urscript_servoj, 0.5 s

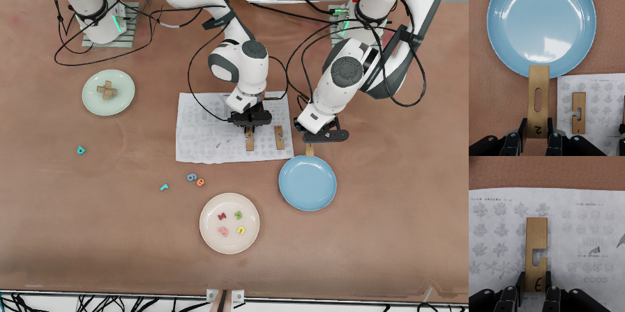R joints 71 49 -17 -89 -2 145 59, 431 75 15, 26 1 -97, 5 -100 1, 27. L joints -11 14 -16 -126 5 138 -35, 484 268 124, 0 0 -100, 5 -100 0, 28. Camera 876 25 1043, -31 0 -95, -1 100 0
servoj([1.2415, 0.8623, -0.2951, -1.5526, -0.0332, 2.5344, 1.0246]) # right
rq_move(177) # right
servoj([-0.1941, 0.2369, -0.2852, -2.2061, 0.0837, 2.4134, -0.6108]) # left
rq_move(175) # left

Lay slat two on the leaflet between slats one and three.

servoj([1.2461, 0.8516, -0.2988, -1.5664, -0.0324, 2.5320, 1.0253]) # right
rq_move(255) # right
servoj([-0.1941, 0.2406, -0.2852, -2.2013, 0.0796, 2.4079, -0.6109]) # left
rq_move(255) # left
